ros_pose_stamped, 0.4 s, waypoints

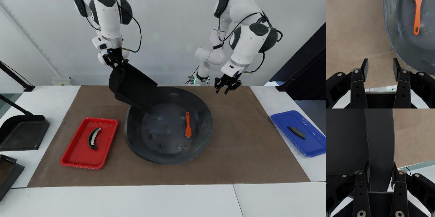R 352 -287 334, -3 -15 -99, -17 -97 15, 40. L 479 345 281, 0 1 -100, -18 -98 -1, 48. Camera 977 -40 803, -58 4 -81, 3 100 3
right_pose: {position: {x: 0.3518, y: -0.2874, z: 0.3344}, orientation: {x: 0.993, y: -0.086, z: -0.007, w: 0.075}}
right_gripper: {position: 0.0400}
left_pose: {position: {x: 0.4795, y: 0.3451, z: 0.2808}, orientation: {x: -0.996, y: 0.091, z: 0.001, w: 0.003}}
left_gripper: {position: 0.0479}

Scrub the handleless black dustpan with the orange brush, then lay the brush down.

right_pose: {position: {x: 0.3230, y: -0.3343, z: 0.3019}, orientation: {x: 0.997, y: -0.072, z: 0.005, w: -0.016}}
right_gripper: {position: 0.0000}
left_pose: {position: {x: 0.4797, y: 0.3451, z: 0.2808}, orientation: {x: -0.996, y: 0.091, z: 0.001, w: 0.003}}
left_gripper: {position: 0.0477}
